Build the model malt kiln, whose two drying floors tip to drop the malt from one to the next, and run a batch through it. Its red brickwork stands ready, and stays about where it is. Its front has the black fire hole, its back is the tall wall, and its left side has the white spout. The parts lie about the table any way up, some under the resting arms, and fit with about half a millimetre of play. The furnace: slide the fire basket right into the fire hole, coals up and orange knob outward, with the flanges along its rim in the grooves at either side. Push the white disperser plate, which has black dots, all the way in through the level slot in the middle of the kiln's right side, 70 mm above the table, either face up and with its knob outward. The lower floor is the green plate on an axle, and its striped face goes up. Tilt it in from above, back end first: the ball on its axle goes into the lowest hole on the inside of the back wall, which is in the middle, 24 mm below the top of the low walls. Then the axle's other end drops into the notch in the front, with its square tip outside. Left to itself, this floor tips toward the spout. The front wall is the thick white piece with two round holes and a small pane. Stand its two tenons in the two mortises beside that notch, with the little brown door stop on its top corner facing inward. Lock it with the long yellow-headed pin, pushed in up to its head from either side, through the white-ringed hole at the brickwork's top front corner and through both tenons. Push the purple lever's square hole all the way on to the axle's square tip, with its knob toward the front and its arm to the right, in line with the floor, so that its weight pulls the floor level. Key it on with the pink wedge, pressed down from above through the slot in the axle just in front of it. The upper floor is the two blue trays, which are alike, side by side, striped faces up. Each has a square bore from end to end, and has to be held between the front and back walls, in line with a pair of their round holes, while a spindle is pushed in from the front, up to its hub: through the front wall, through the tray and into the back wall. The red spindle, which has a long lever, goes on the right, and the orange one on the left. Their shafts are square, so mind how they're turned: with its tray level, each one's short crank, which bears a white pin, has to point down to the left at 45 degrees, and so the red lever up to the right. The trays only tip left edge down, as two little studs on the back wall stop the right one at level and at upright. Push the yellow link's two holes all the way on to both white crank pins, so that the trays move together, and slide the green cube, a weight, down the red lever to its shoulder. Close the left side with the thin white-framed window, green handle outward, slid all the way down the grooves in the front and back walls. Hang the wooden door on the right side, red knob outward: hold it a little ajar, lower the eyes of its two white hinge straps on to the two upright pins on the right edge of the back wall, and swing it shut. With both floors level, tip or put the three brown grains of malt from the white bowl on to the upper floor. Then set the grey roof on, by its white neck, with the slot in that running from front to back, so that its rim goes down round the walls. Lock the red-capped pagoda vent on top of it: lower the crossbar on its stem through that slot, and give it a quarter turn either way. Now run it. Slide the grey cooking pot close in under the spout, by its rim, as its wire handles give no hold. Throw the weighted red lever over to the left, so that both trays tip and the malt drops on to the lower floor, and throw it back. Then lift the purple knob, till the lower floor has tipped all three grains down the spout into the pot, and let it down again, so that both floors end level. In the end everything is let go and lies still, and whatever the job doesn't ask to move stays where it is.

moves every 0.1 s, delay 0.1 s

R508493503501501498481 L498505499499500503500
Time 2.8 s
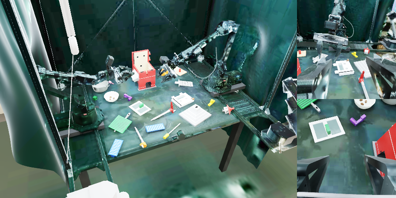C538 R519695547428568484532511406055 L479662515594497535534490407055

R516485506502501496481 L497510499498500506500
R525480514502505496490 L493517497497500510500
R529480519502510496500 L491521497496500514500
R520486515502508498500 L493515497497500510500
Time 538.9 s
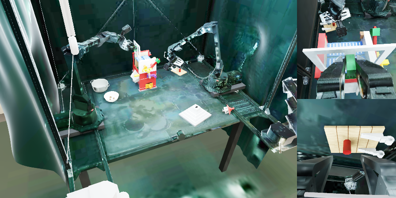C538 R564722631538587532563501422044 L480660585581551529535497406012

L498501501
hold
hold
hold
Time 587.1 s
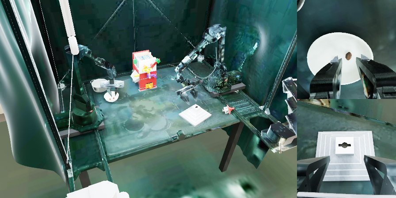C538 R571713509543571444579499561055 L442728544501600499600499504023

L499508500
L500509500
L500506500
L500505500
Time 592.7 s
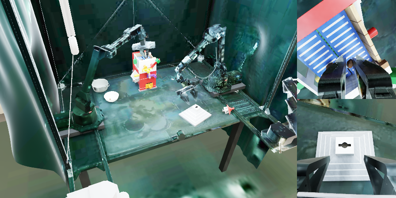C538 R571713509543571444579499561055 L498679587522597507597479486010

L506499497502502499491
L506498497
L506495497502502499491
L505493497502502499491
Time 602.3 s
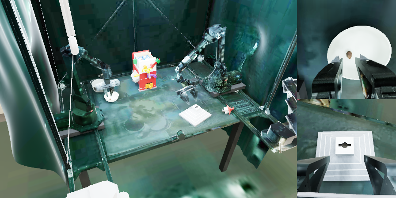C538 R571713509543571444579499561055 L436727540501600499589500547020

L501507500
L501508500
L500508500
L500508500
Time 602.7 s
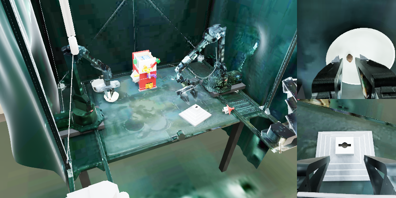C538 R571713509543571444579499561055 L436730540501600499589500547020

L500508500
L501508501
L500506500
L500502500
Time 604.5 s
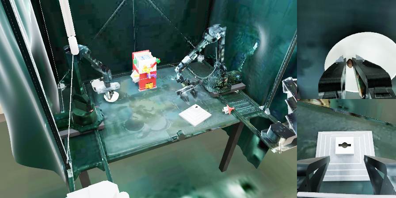C538 R571713509543571444579499561055 L436732540501600499588500547009

L502470503
L504459507
L510448514502500499491
L514443519503500499491
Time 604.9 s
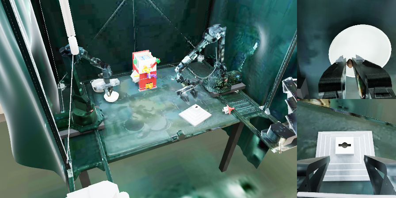C538 R571713509543571444579499561055 L436721541501600498588500547009

L517439522503500499491
L518438523503499499491
L519438523503499499491
L519438523503499499491
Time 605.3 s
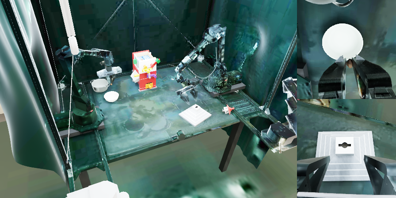C538 R571713509543571444579499561055 L441701549501600500588499548009

L520437523504500499491
L521439523503500499491
L524442526503499499491
L527444528503499499491
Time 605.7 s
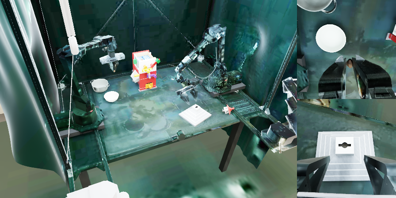C538 R571713509543571444579499561055 L448681557502600503587497549009

L529458529504499498491
L530471528504499498491
L530480528504499498491
L533485527505499498491
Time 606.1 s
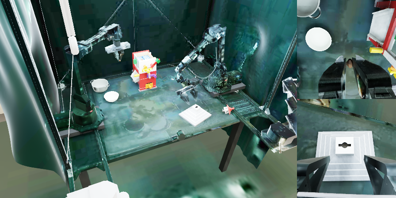C538 R571713509543571444579499561055 L457670567503600506587495550009

L534489527505498498491
L536492527505498498491
L537493526505498498491
L538493524505498497491
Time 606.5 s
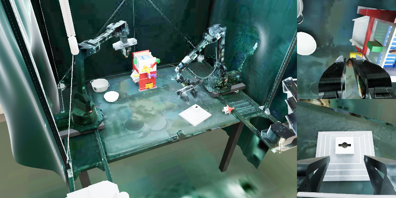C538 R571713509543571444579499561055 L469670577504599510585492552009

L538493522505498497491
L539494520506497496491
L540495517506497496491
L541496515506497496491
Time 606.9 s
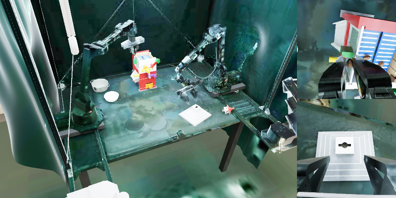C538 R571713509543571444579499561055 L481671585506599514583487554009

L540498512506497496491
L536499508506498495491
L529498506505498495491
L525496505505498496491
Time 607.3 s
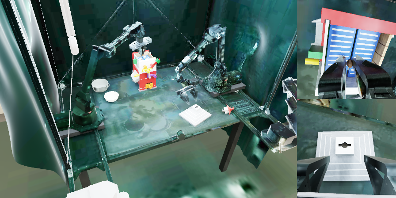C538 R571713509543571444579499561055 L494675589509598519581482556009

L516493503504498497491
L509495502503499498491
L505497502503500498491
L503499502503500498491
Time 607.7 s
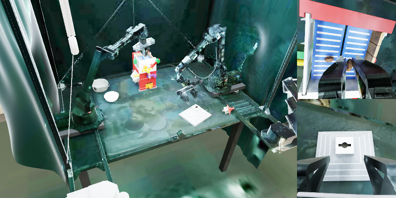C538 R571713509543571444579499561055 L497677590509597520580480557009

L502500502
L502498501
L501497501
L501497500
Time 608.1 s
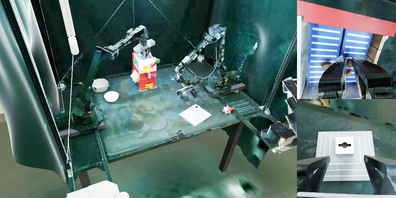C538 R571713509543571444579499561055 L498680591510597521580480557009

L501495501
L501493500
L500491500
L500491499
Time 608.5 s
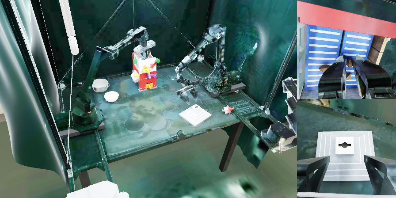C538 R571713509543571444579499561055 L498681592510597521580480557009

L500491499
L500491499
L500491499
L500492499
L500492499
L500492499
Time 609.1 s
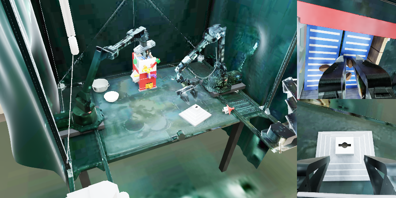C538 R571713509543571444579499561055 L498681592510597522579479557009

L500493499
L501495499
L501498499
hold
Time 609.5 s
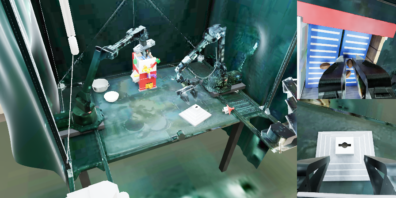C538 R571713509543571444579499561055 L498680592510597522579478557009

hold
hold
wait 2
R502502498 L500500501500500500514
R503504496500499500500 L500500500499500500512
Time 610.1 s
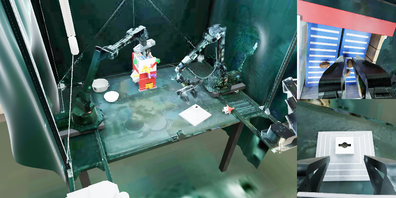C538 R571713509543571444579500561055 L498679591511597523579478557011

R504504496 L500499501500500500509
R506505495
R508506495
R509507495
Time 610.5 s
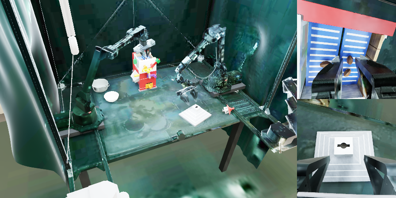C538 R572714508543571444579500561055 L498679591511597522579478557020

R509507495
R508507495 L500502500
R508506496 L500503500
R507506495 L500503500
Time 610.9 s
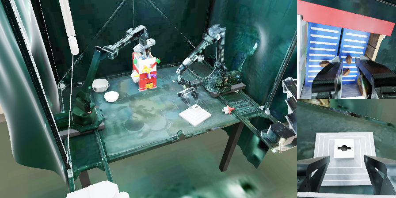C538 R573715506543571444579500561055 L498679591511597523579478557020

R508507495 L499503500
R509508494 L500503500
R509508494 L499503500
R508508494 L499503500
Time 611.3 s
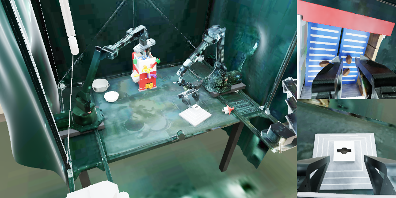C538 R574717505543571444579500561055 L498679591511597523579478557020

R508508495 L499503500
R507506496
R506504498
R505502499
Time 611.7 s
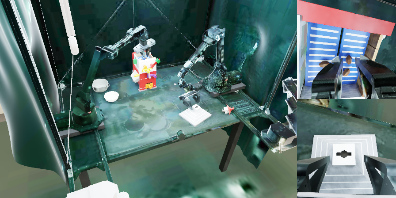C538 R575719504543571444579500561055 L498679591511597523579478557020

R505502499
R504502499
R504502499
R504502500
R502501500
hold
